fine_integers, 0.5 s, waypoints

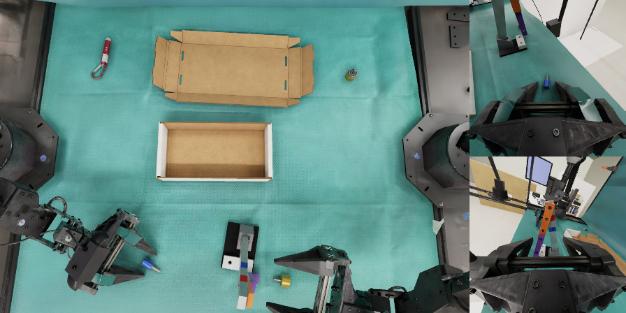R -236 -75 122, 18 98 -11, 94 -13 32, 74. L -214 174 17, -41 -73 -55, -88 48 0, 42. Camera -130 9 684, 20 -2 -98, 1 -100 2
-23628,-7511,12170,-12627,-14690,-15009,7401,-21444,17394,1705,11249,-19045,6075,4154

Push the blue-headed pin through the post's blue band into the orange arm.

-22972,-6317,13523,-11596,-14644,-16087,7471,-21442,17396,1677,11246,-19049,6070,4010
